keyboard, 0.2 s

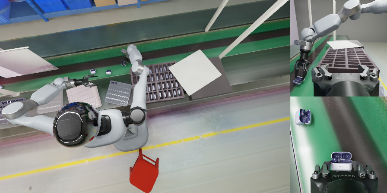R -251 1204 714, -43 90 7, 16 0 99, 58. L -443 972 398, 96 19 19, 20 -1 -98, 80. Camera 1221, 0 97 24, 100 0 0

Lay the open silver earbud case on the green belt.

R> f4 x12
